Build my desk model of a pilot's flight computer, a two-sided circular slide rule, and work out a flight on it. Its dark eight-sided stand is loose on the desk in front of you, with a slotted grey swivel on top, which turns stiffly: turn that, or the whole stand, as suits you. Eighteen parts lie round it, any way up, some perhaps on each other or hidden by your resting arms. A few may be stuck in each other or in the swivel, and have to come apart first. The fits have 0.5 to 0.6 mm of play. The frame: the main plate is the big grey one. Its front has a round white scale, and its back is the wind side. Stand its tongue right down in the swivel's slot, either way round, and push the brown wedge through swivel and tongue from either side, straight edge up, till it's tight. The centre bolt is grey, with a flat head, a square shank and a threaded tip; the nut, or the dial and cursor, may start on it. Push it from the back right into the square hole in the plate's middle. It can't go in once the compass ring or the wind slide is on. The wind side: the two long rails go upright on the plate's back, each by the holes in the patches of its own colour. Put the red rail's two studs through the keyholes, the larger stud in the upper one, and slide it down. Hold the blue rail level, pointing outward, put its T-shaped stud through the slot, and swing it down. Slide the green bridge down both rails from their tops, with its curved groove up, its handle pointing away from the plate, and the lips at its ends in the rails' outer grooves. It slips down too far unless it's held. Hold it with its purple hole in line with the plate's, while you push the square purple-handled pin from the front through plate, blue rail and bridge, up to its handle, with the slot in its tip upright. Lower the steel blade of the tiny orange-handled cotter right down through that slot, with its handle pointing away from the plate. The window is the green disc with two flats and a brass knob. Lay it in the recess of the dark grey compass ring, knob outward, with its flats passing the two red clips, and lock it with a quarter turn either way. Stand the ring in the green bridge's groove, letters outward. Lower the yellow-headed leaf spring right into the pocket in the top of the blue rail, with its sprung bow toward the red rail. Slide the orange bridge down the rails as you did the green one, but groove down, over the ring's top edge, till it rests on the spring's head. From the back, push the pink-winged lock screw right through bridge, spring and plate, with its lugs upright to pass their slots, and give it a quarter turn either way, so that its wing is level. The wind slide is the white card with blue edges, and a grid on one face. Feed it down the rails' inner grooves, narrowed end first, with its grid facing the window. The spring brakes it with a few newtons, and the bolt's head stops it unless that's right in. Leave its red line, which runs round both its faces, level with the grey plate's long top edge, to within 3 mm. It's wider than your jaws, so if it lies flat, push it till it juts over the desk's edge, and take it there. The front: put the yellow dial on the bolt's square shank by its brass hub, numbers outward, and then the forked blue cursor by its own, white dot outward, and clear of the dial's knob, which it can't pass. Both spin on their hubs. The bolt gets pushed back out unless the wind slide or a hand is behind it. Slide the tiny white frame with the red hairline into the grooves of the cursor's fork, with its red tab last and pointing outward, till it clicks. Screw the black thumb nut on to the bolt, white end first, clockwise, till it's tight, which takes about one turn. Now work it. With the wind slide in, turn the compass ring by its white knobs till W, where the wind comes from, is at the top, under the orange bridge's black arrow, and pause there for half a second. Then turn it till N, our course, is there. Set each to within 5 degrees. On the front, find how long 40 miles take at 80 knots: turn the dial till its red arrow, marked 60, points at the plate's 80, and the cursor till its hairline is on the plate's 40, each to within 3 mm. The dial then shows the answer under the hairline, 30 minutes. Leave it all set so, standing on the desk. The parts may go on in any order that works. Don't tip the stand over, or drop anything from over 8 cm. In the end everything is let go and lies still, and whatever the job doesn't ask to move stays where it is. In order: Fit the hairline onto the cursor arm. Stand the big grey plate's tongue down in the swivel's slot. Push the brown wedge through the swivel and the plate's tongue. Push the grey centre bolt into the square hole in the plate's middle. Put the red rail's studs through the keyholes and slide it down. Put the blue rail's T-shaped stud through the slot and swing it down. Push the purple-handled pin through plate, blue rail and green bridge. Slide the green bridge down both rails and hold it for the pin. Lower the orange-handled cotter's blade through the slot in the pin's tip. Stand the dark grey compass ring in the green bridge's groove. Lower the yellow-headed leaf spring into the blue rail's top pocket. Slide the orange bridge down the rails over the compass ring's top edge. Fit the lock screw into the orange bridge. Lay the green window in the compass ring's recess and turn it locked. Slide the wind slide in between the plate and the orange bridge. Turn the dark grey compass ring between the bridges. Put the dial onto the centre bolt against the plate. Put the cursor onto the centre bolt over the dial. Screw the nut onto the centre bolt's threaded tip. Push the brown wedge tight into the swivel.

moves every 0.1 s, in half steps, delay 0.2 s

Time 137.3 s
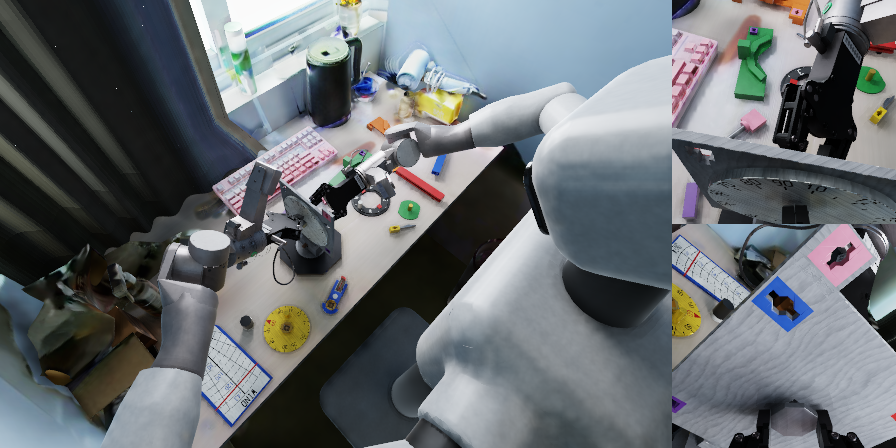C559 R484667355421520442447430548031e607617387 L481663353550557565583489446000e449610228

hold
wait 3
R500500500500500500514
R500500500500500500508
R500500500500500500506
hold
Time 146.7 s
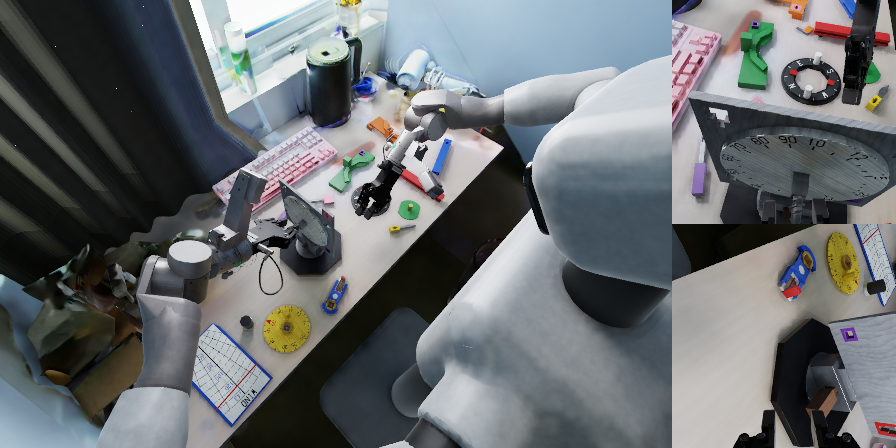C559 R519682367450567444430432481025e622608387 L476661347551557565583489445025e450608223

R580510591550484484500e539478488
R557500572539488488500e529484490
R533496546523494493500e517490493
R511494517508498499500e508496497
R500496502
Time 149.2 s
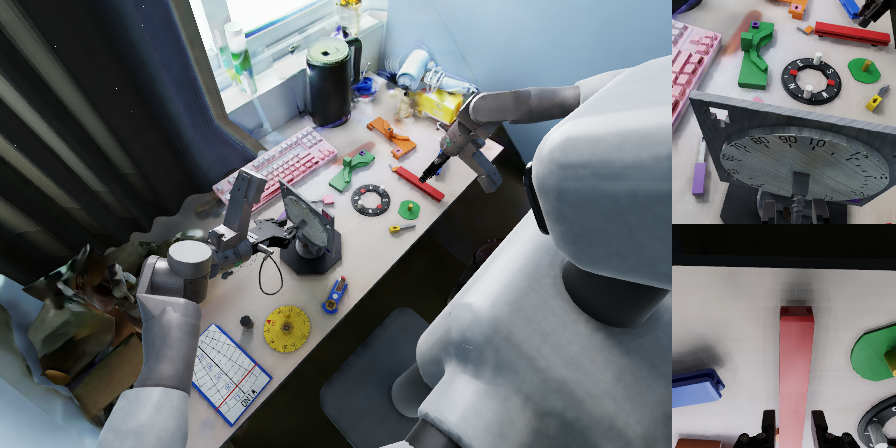C559 R561688402481596518432500427026e647597376 L476661347550557565583489445025e450608223

hold
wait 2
R500508502
R498514502
R500512500
R500512498
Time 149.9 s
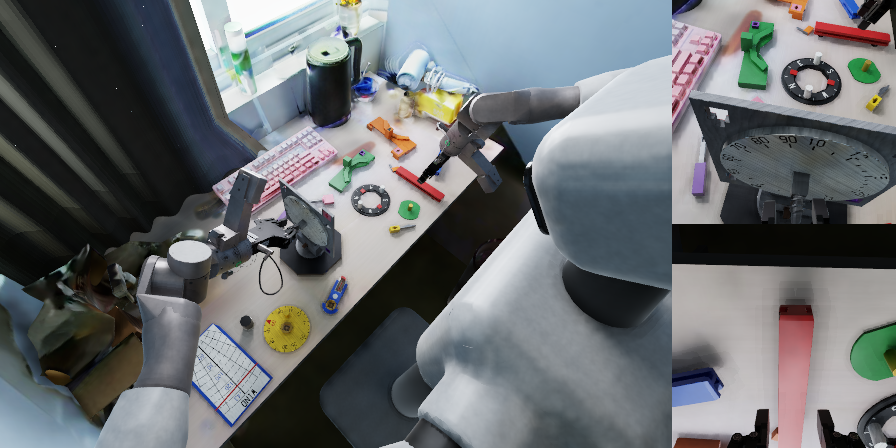C559 R561689402480596518432500427034e647598376 L476661347550557565583489445025e450608223

R498514500
R498514500
R498514500
R500512500
R500512500
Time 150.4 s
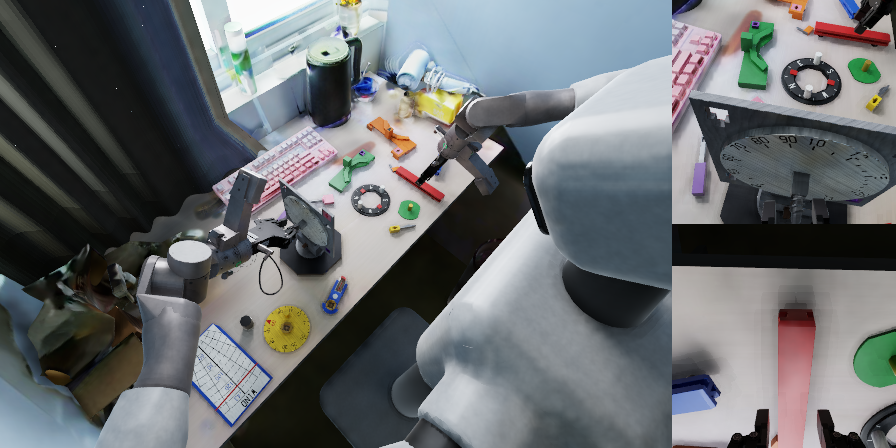C559 R560691402480596518432500427034e646598376 L476661347550557565583489445025e450608223

R500512500
R500510498
R500510498
R498510500
R500510500
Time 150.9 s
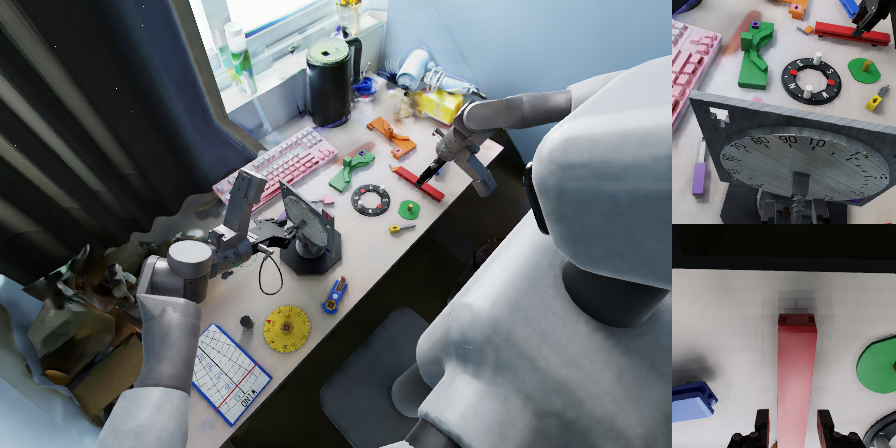C559 R560693403481596518432500427034e645599377 L476661347550557565583489445025e450608223

R500510500
R500512500
R500510500
R500510500
R498510500
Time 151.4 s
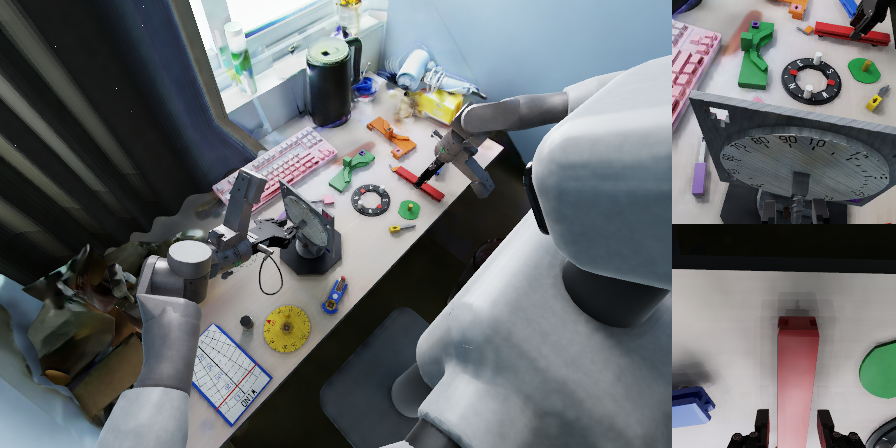C559 R560695403481596518432500427034e644600378 L476661347550557565583489445025e450608223

R500508500
R500506498498500498466
R502504498498500498466
R502502500500500498478
R502502500500500500478
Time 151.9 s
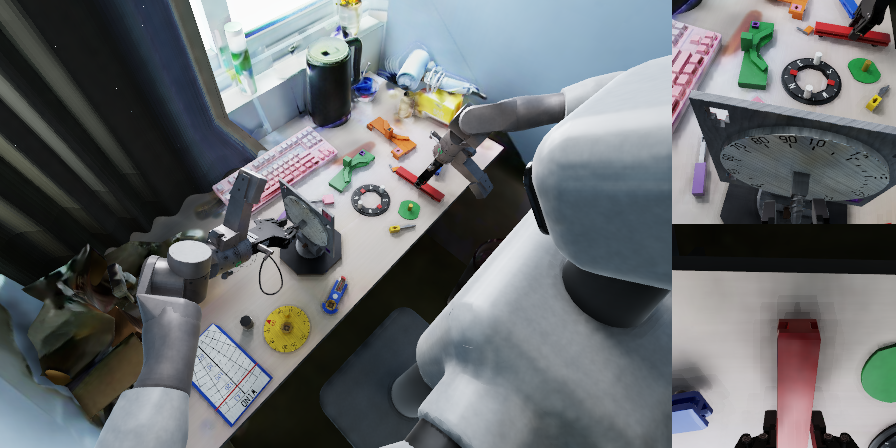C559 R559696403481596518432500427023e644600378 L476661347550557565583489445025e450608223

R502502498500500500478
hold
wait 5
L485504508497488494500e502508500
L459512520487466480500e505522503
L457518521484464474500e505526507
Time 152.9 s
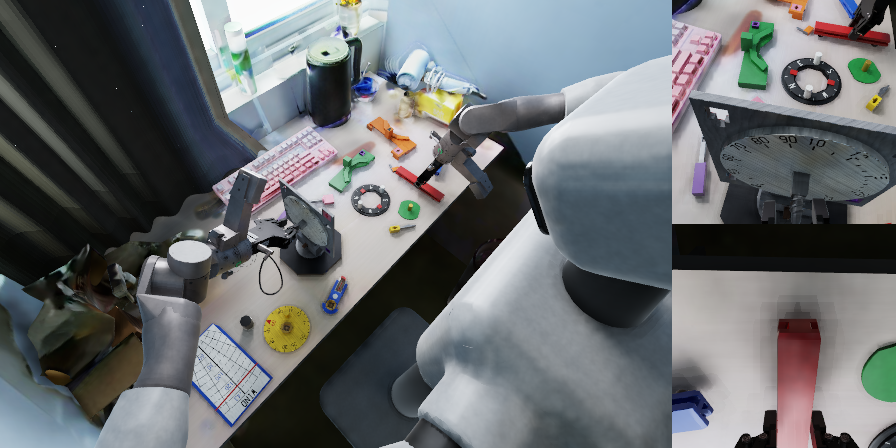C559 R559696403481596518432500427023e644600378 L475661347550557566584488447025e450609223

L481512511492484487500e503516506
L498504502
L504500501
L504500501
L504502501
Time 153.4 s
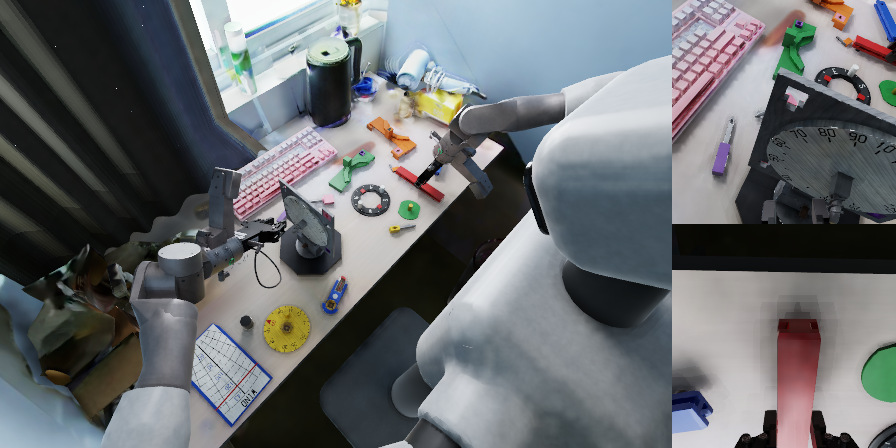C559 R559696403481596518432500427023e644600378 L468663350544557570590475464025e451612224

L504502501
L504500501
L504500501
L504500501
L504500501
L504500501
hold
L501510520497496496500e499510520
L499526559493488491500e500530555
L502530566492486489500e501534564
L506516538497494492500e503518536
L501506508
hold
